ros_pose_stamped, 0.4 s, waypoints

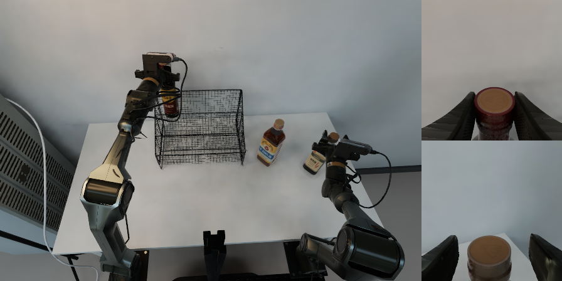R 336 -429 235, 92 -37 -11, -37 -93 0, 62. L 565 155 389, 95 -20 -23, -21 -98 0, 31. Camera -113 38 908, 57 -4 -82, -7 -100 0
right_pose: {position: {x: 0.3362, y: -0.4293, z: 0.2353}, orientation: {x: 0.730, y: -0.142, z: 0.656, w: 0.127}}
right_gripper: {position: 0.0616}
left_pose: {position: {x: 0.5652, y: 0.1548, z: 0.3894}, orientation: {x: 0.779, y: -0.080, z: 0.619, w: 0.066}}
left_gripper: {position: 0.0314}

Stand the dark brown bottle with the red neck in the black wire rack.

right_pose: {position: {x: 0.3352, y: -0.4291, z: 0.2327}, orientation: {x: 0.732, y: -0.143, z: 0.654, w: 0.126}}
right_gripper: {position: 0.0614}
left_pose: {position: {x: 0.5506, y: 0.1543, z: 0.3838}, orientation: {x: 0.708, y: -0.077, z: 0.697, w: 0.080}}
left_gripper: {position: 0.0000}
